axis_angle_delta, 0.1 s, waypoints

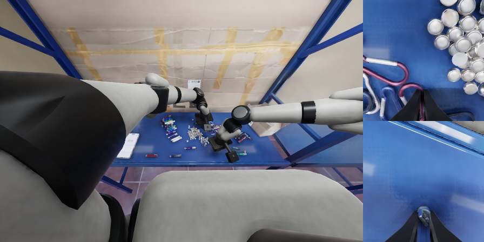R 335 -132 13, 0 0 -100, -35 94 0, 10. L 502 -81 12, 0 -1 -100, -4 100 -1, 4. Base. Camera 67 59 532, 68 -1 -73, -1 -100 0

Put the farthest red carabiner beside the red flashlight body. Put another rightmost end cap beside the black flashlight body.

right position: -0.3 0.0 0.4; rotation: 0.08 -0.72 -0.69 0.3; gripper: 0.3
left position: 0.0 0.1 0.8; rotation: 0.37 -0.19 0.91 0.8; gripper: 0.0
base: 0.0 0.0 0.0
